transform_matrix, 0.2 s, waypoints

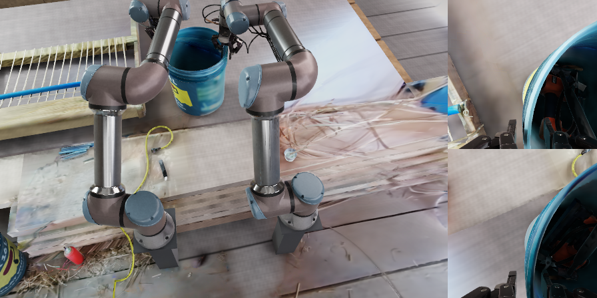R 678 -89 333, 3 4 -100, 37 93 5, 32. L 783 179 334, -1 -10 -99, -37 -92 10, 36. Camera -491 78 1363, 55 -7 -83, -13 -99 0
right matrix: -0.929 0.368 0.026 0.678 0.369 0.928 0.044 -0.089 -0.008 0.051 -0.999 0.333; gripper: 0.032
left matrix: 0.929 -0.370 -0.012 0.783 -0.369 -0.924 -0.103 0.179 0.027 0.100 -0.995 0.334; gripper: 0.036

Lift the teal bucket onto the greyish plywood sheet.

right matrix: -0.929 0.369 0.029 0.678 0.370 0.928 0.044 -0.090 -0.010 0.051 -0.999 0.334; gripper: 0.050
left matrix: 0.929 -0.369 -0.020 0.782 -0.369 -0.924 -0.104 0.180 0.019 0.104 -0.994 0.334; gripper: 0.050
